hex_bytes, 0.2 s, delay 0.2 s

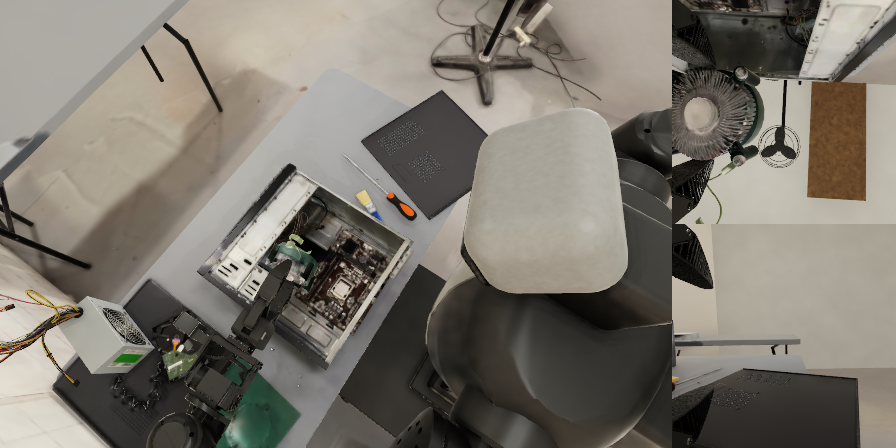R 436 845 495, -78 10 62, 7 100 -6, 92. L -86 712 177, 47 11 88, 3 -99 11, 85. Camera 985, 0 93 35, 100 0 0

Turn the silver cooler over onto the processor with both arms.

8008008008008008000007CE83A87F79979B82B883
